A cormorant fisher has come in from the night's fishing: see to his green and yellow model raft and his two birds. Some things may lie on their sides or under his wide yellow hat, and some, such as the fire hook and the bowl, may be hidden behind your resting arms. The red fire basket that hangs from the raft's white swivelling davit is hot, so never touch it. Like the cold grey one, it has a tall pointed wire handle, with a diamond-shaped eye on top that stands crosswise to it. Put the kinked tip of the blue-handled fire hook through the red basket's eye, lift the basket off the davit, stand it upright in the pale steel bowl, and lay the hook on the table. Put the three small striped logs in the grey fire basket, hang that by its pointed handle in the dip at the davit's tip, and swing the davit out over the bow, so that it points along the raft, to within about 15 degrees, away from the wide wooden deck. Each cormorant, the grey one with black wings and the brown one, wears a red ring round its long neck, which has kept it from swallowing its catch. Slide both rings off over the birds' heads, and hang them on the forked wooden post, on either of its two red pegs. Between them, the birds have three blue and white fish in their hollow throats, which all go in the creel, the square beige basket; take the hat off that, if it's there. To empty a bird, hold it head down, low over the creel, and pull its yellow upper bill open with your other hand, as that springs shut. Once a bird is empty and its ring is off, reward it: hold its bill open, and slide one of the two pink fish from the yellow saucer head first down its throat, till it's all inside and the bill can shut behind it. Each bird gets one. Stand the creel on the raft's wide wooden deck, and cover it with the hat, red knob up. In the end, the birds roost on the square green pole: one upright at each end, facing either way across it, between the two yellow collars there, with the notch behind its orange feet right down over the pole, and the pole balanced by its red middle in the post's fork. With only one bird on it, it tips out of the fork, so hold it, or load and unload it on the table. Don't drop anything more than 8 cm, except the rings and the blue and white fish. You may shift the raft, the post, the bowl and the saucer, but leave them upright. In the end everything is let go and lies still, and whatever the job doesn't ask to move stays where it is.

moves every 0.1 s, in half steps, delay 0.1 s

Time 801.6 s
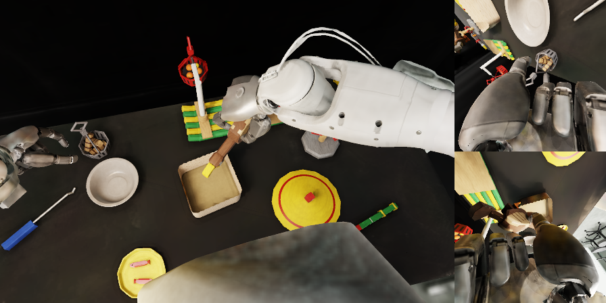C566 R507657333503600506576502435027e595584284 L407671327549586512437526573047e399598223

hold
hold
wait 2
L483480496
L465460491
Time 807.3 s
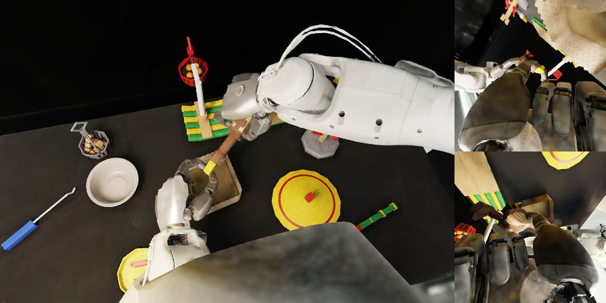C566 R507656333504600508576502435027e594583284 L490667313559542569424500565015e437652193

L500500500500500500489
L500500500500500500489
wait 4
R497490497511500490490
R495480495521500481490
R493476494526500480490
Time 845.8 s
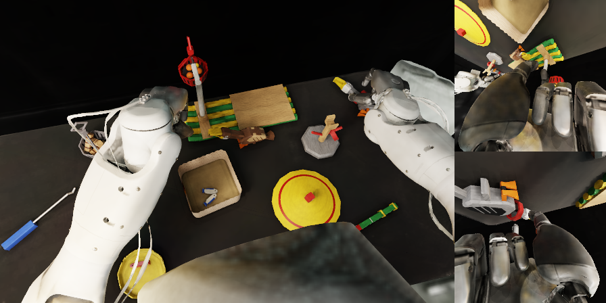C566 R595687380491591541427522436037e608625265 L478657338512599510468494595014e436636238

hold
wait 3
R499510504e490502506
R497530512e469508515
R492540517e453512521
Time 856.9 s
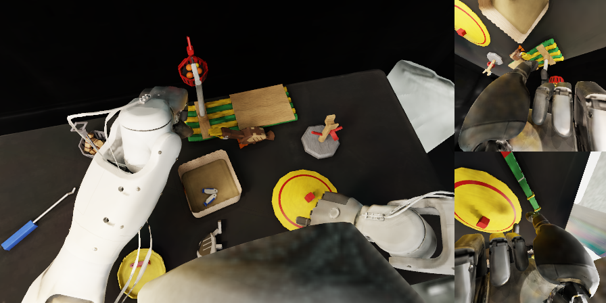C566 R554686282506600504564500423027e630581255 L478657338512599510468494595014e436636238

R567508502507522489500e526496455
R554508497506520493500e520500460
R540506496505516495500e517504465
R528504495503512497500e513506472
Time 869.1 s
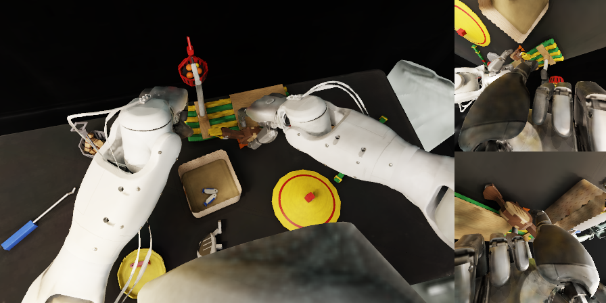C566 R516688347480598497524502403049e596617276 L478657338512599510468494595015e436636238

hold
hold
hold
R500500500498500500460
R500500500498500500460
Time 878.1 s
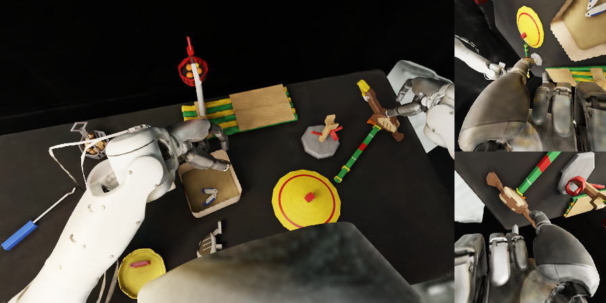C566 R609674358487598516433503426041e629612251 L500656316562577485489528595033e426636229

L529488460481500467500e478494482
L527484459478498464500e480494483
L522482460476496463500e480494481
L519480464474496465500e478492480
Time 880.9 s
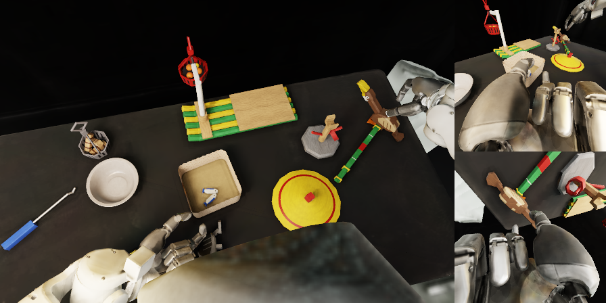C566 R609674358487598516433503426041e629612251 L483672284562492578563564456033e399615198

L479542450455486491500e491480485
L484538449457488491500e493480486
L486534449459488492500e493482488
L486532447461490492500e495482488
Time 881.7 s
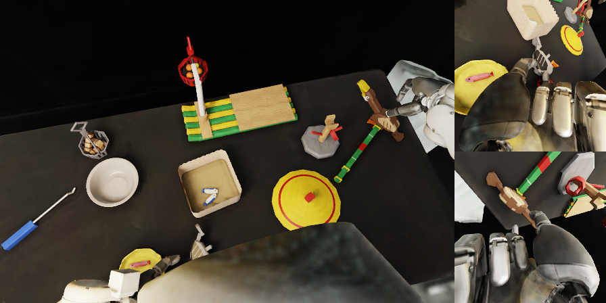C566 R609674358487598516433503426041e629612251 L477685263549533581579522443033e396607193

L496514460475494494500e498488491
L498508467479496495500e498490493
L497506470483496496500e497490495
L498504477485496494500e499492496
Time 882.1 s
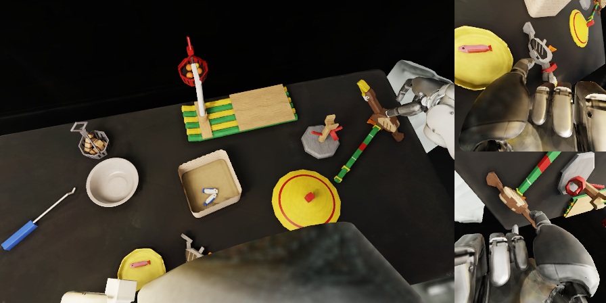C566 R609674358487598516433503426041e629612251 L476687255548545575582508443033e395605191

L498502483488496497500e499494498
L499502487492498498500e499496498
L500502492e500498498
L501500496e500500500
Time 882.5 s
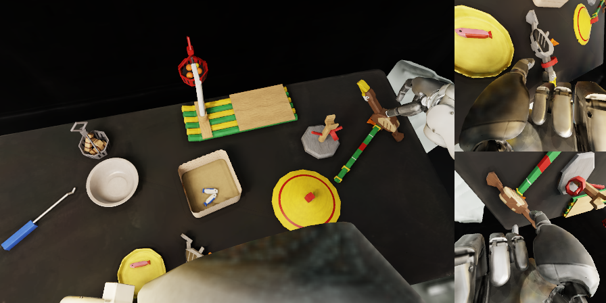C566 R609674358487598516433503426041e629612251 L476688252547549573583502445033e395603190

hold
hold
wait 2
L501496511494498492524
L503492521489496487524
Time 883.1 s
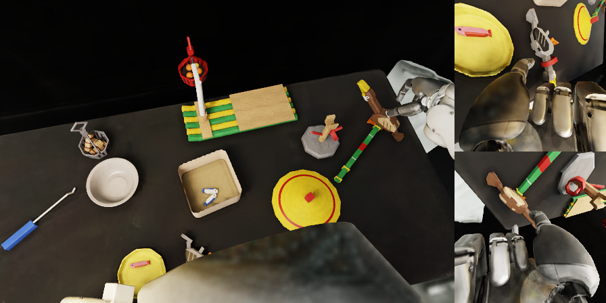C566 R609674358487598516433503426041e629612251 L476688252548550572584500445039e395604191

L506490526491496485510
L506490524491496485500
L506490524491496485500
L506490526491496485500
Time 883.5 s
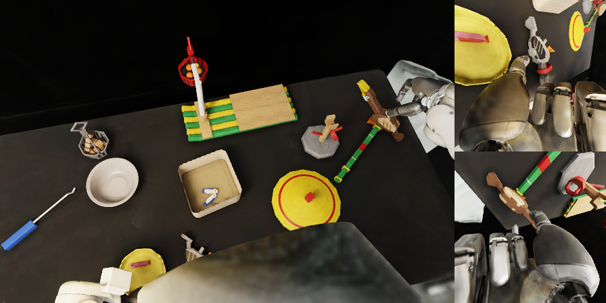C566 R609674358487598516433503426041e629612251 L477686257551550570585487448056e395606193

L506490526489496485500
L506490524489496485500
L506490524491494485500
L506488526491494485500
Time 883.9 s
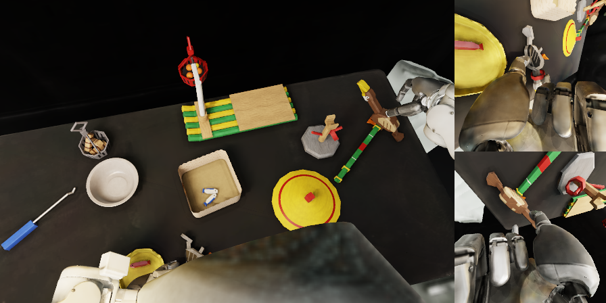C566 R609674358487598516433503426041e629612251 L478684262554549568584474453056e396609195

L506488526491496485500
L506490524491496485500
L505504520494498490500e504510524
L504518517e506510526
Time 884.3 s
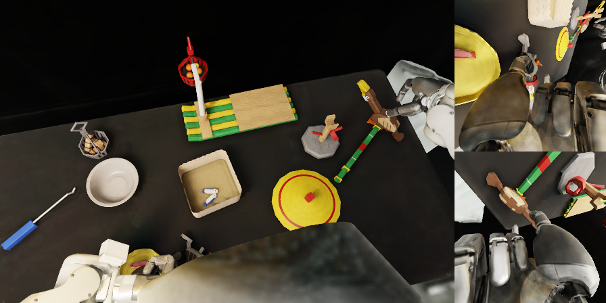C566 R609674358487598516433503426041e629612251 L479682267556548567582462458056e398612198

L501514513
L501514511
L501520515
L501514511
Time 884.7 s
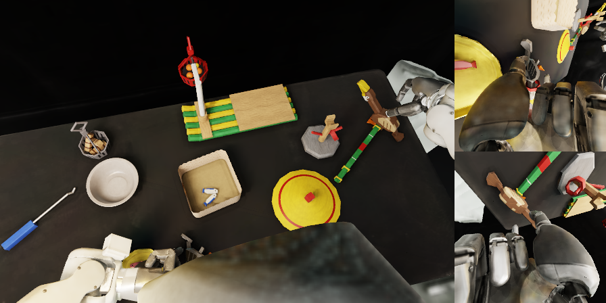C566 R609674358487598516433503426041e629612251 L479686271557548567582461458056e399615202

L503512511
L504518516
L508510516
L513502515
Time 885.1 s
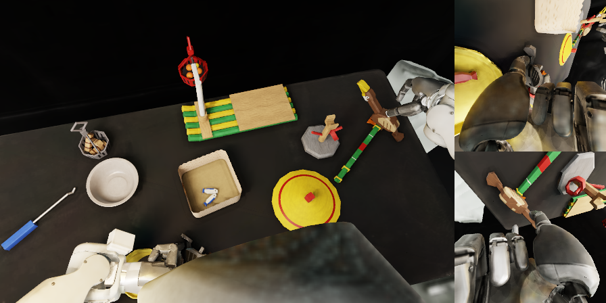C566 R609674358487598516433503426041e629612251 L480689274557548567582461458056e401618205

L517500513500504500500
L524500512e506502526
L526500513500506500500e507502529
L524500512502506500500
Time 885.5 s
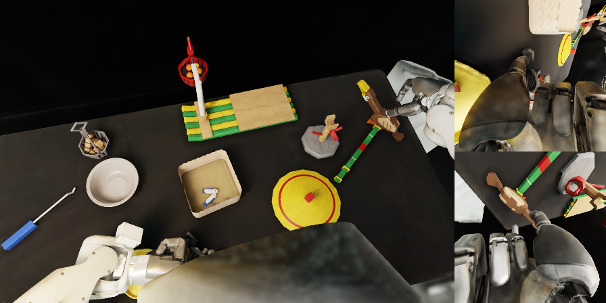C566 R609674358487598516433503426041e629612251 L484689276558548566581461456056e402619209

L524500510500504500500
L524500510500504500500
L524500510500506500500
L524502510500506500500e509500531
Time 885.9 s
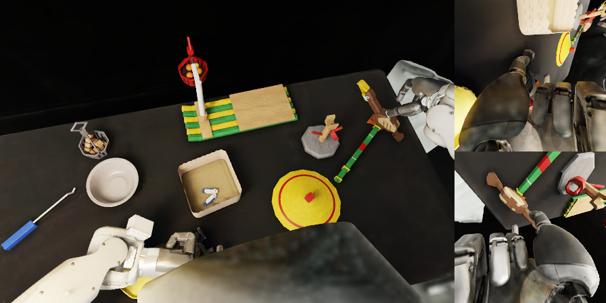C566 R609674358487598516433503426041e629612251 L489689279560548564580462453056e404621213

L526500511500506500500e510498533
L525498514
L524500512500506500500
L524500510500506500500
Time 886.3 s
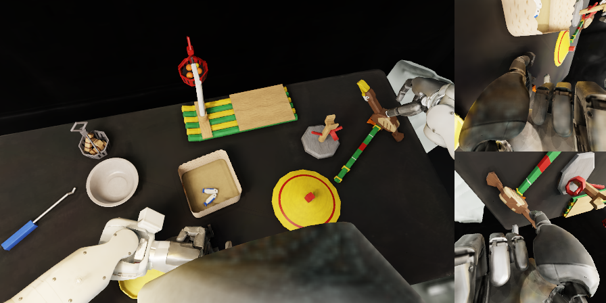C566 R609674358487598516433503426041e629612251 L494689281563548561578461450056e406622218

L526500511500506500500
L524500510e512496534
L510488502500504500500e499482522
L495476497
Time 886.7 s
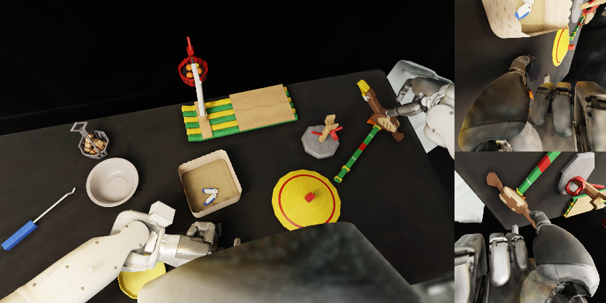C566 R609674358487598516433503426041e629612251 L499689283565548559576461448056e408622223

L486466480
L483456469
L480450466
L480450466e467450475
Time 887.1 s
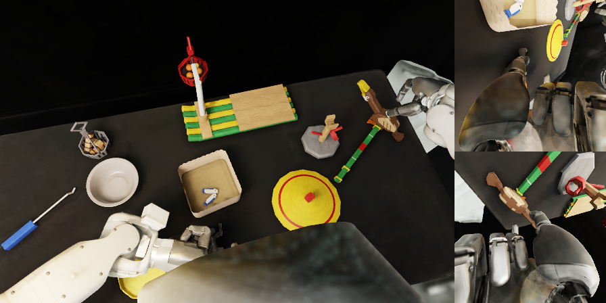C566 R609674358487598516433503426041e629612251 L496680278566548558575461447056e404616220

L488474483e482466491
L494494499
hold
hold
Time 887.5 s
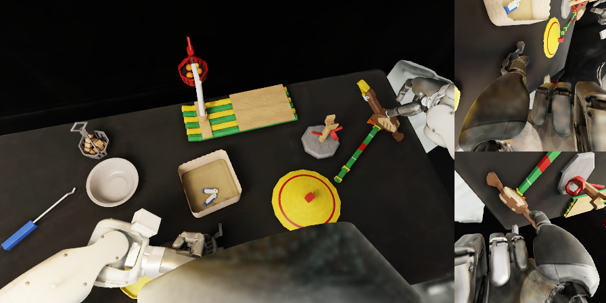C566 R609674358487598516433503426041e629612251 L494675275565548558576461447056e400610217

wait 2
L493480480500500500471
L485460459500500500471
L489476477500500500492
L497494495
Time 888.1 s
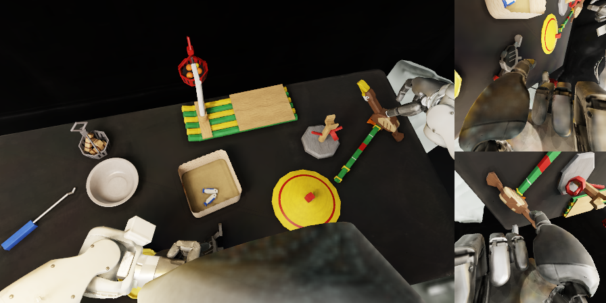C566 R609674358487598516433503426041e629612251 L493671270566548558575461447027e398607213

hold
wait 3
L494512492503498505500e498500491
L478538472509494515500e493498469
L461560449517492525500e488494448
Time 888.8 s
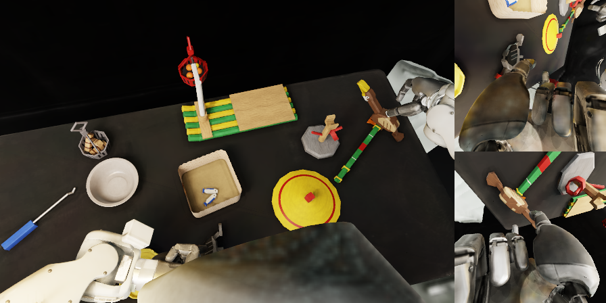C566 R609674358487598516433503426041e629612251 L491672268564548560577465447027e397606210

L452564435521492532500e487486435
L451554432523492530500e489480436
L459536442521496524500e493478447
L476516463513498515500e496484468
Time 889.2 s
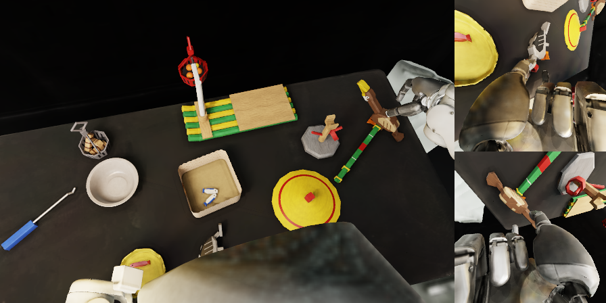C566 R609674358487598516433503426041e629612251 L482684255550550571585491447027e395604198

L491506487504498507500e499494487
hold
hold
hold
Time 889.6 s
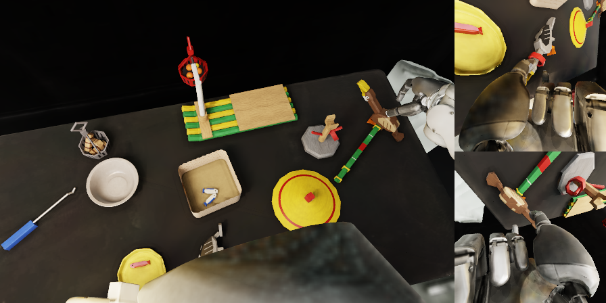C566 R609674358487598516433503426041e629612251 L480686252546550573585497448027e394602195

hold
L503508505
L504516509
L505518512
L506514510
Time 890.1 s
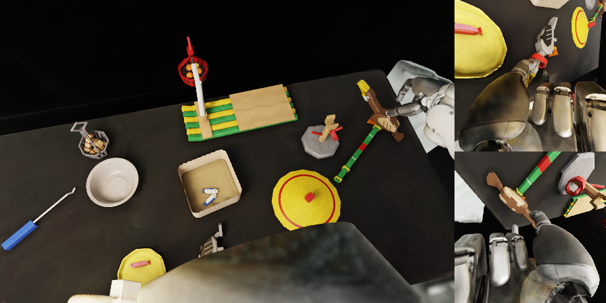C566 R609674358487598516433503426041e629612251 L480688253546550574585498448027e395604196

L505512505
L503514505
L503514503
L503508503
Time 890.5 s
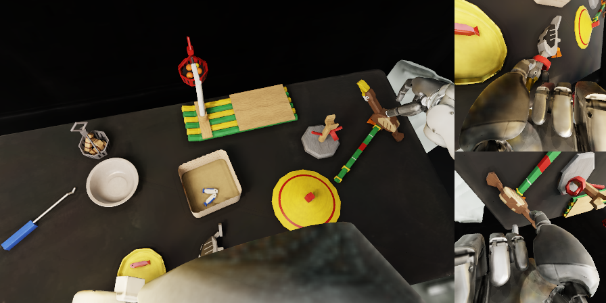C566 R609674358487598516433503426041e629612251 L481691255546550574585498448027e395606198

L503508503
L503510503
L503508503
L503506503
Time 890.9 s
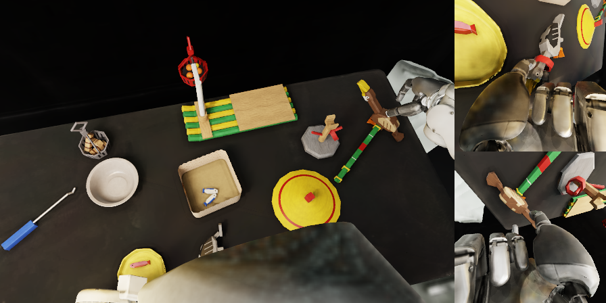C566 R609674358487598516433503426041e629612251 L481693255546550574585498448027e396608199

L503504503
L503502503
L503502505
L505502505
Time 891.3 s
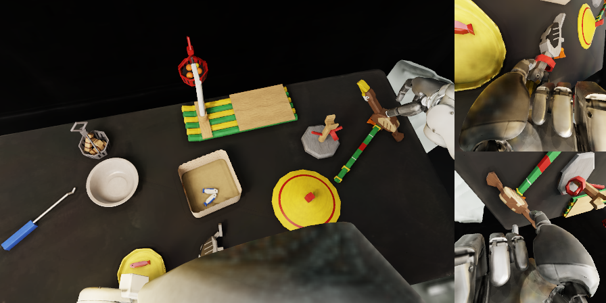C566 R609674358487598516433503426041e629612251 L482694256546550573585497448027e396609200

L504502507
L504502507
L505500505
L505500505
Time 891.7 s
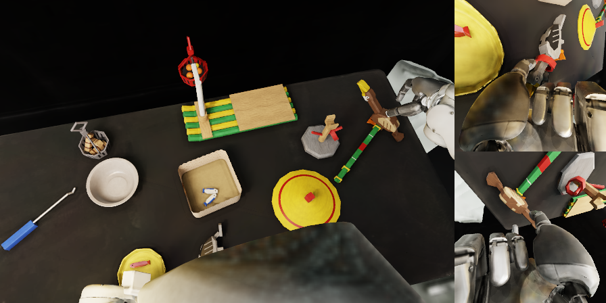C566 R609674358487598516433503426041e629612251 L483694257546549574585497448027e397610201

L505500505
L505500505
L504500507
L503500505
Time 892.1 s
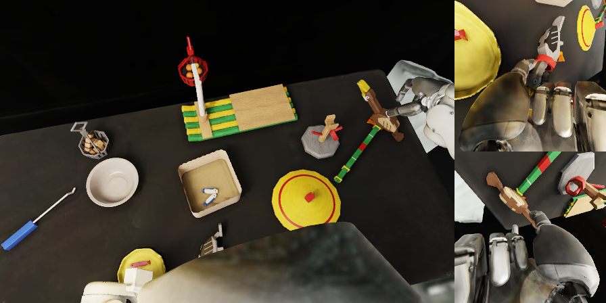C566 R609674358487598516433503426041e629612251 L483694259546549574585497448027e397611202

hold
hold
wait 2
L500500500500500500472
L500500500500500500472
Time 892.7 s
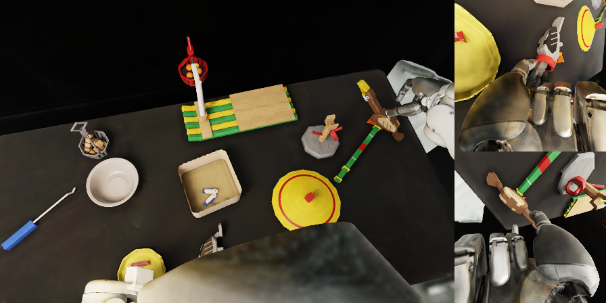C566 R609674358487598516433503426041e629612251 L484694259546550574585497448021e397611202

L500500500500500500488
L500500500500500500487
L500500500500500500487
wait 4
L500484500
L500470500
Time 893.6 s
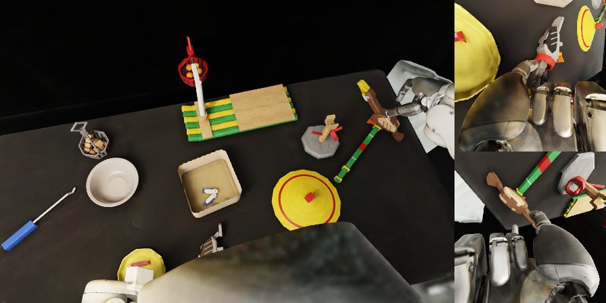C566 R609674358487598516433503426041e629612251 L484694259546550573585497448016e397610202

L500464500
L500466500
L498480500
L498494500
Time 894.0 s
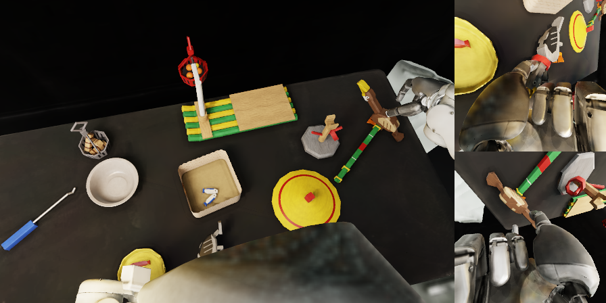C566 R609674358487598516433503426041e629612251 L484687259546550573585497448016e396607200

hold
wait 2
L509498506507508506490e501504511
L525494523524532520490e505508536
L538486546544554540490e513510565
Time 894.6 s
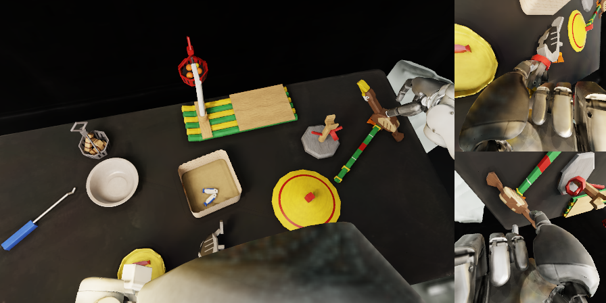C566 R609674358487598516433503426041e629612251 L485687260549548573582504442016e396607202

L535478566556560549490e515502580
L526474570556552547490e516492576
L512480550539532532490e512490550
L505490520514512512490e505496520
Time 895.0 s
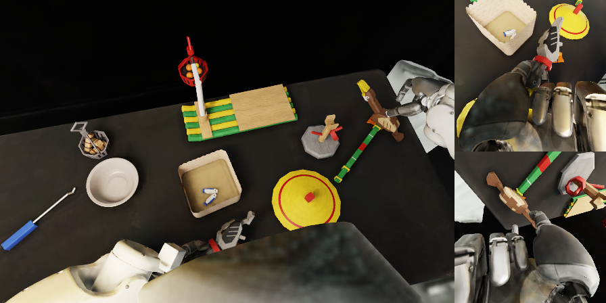C566 R609674358487598516433503426041e629612251 L491683273561540568546551428016e399607216

L501498504
hold
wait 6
L506496508505506505490e503496513
L519486525517520515490e513486540
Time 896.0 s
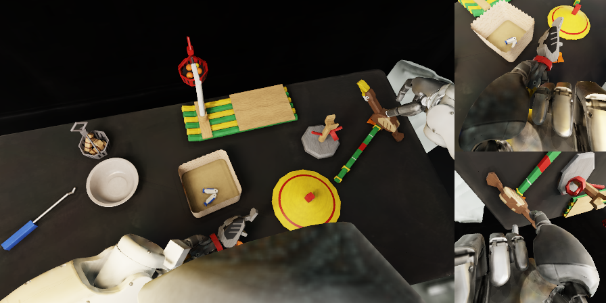C566 R609674358487598516433503426041e629612251 L491682275563540567541556428016e400606220

L526474544531532524490e521468567
L521468555537538532490e528452579
L512470552535536533490e528448569
L505480536523522524490e520462544
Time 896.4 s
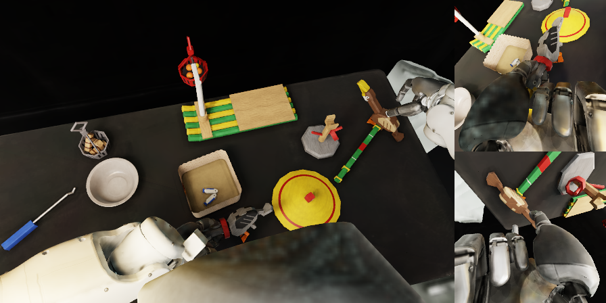C566 R609674358487598516433503426041e629612251 L496677284570539560512576436016e404600231

L502492515510508511490e510484517
hold
hold
hold
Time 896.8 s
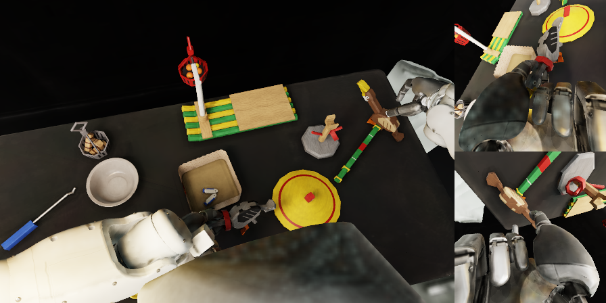C566 R609674358487598516433503426041e629612251 L496675287571540558502581441016e407595237

hold
L503508497508510510490e507496512
L513524489527534533490e531484543
L522532485550558556490e558470572
L528520488567572562490e577458581
L524504494563570553490e574456568
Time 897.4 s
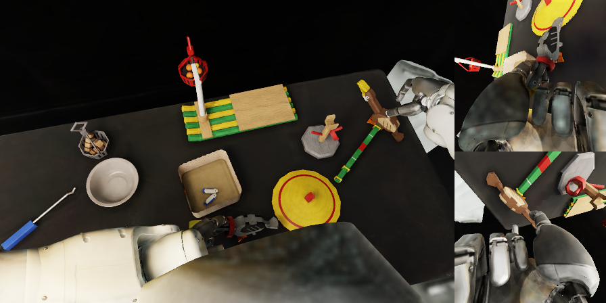C566 R609674358487598516433503426041e629612251 L499680285574548547462588472016e414591246

L517496496541548533490e552468542
L509498498516520512490e523486516
hold
hold
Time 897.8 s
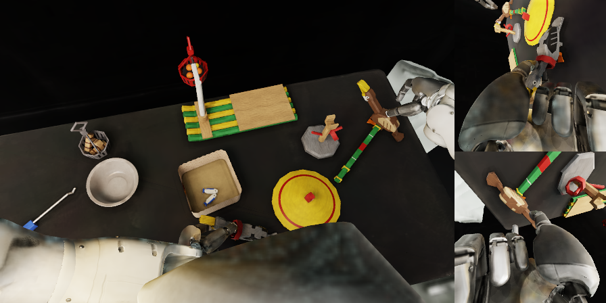C566 R609674358487598516433503426041e629612251 L502680284577552538441581507016e424586254

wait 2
L498506500e502506500
L498518500e505510503
L498520500e509512506
L500508500e505506503
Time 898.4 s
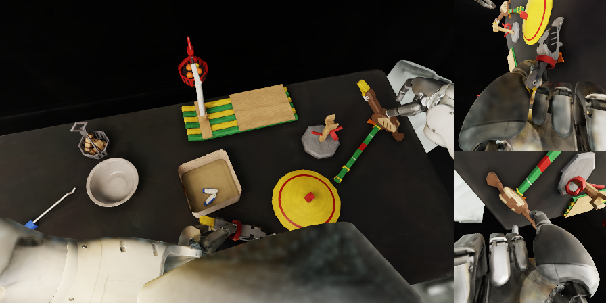C566 R609674358487598516433503426041e629612251 L502682284577552538441581507016e424587255

hold
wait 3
L500500500502500500533
L500500500502500500533
L500500500500500500524
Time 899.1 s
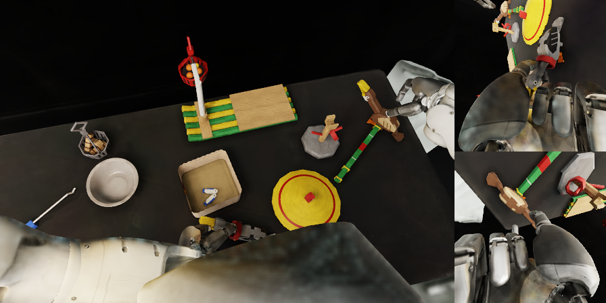C566 R609674358487598516433503426041e629612251 L502682284577552538441581508030e425587255

L498502500
L499502498
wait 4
L483488492
L467478484
